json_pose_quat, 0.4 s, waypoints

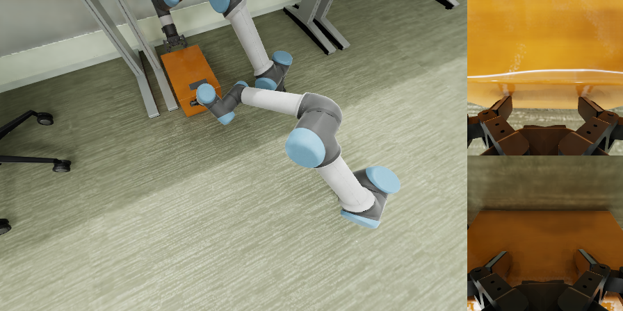R 505 -824 115, 1 52 -86, -100 1 -1, 85. L 509 -408 106, 0 -60 -80, -100 0 0, 85. Camera 596 204 797, -14 -29 -94, -90 44 0
{"right": {"position": [0.505, -0.824, 0.115], "rotation": [0.193, -0.679, 0.683, 0.186], "gripper": 0.085}, "left": {"position": [0.509, -0.408, 0.106], "rotation": [0.225, 0.671, -0.671, 0.224], "gripper": 0.085}}

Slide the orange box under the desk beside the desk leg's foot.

{"right": {"position": [0.505, -0.827, 0.110], "rotation": [0.196, -0.678, 0.681, 0.193]}, "left": {"position": [0.504, -0.419, 0.109], "rotation": [0.227, 0.669, -0.671, 0.226]}}
